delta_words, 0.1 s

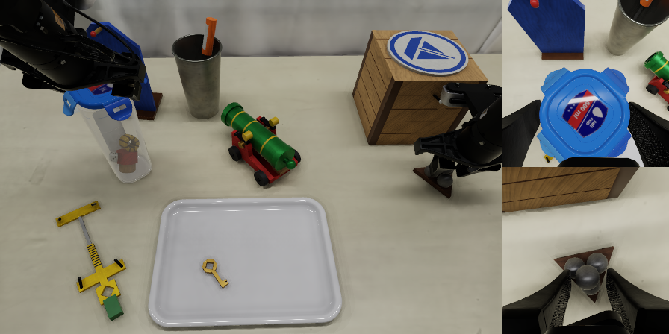R 339 446 361, 2 97 24, 100 0 -8, 37. L -199 302 382, 5 87 50, 99 1 -12, 88. Camera 484, 1 78 63, 100 -2 0

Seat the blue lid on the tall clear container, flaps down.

R up 6 open 1 L down 8 near 1 tipnear 1 close 11
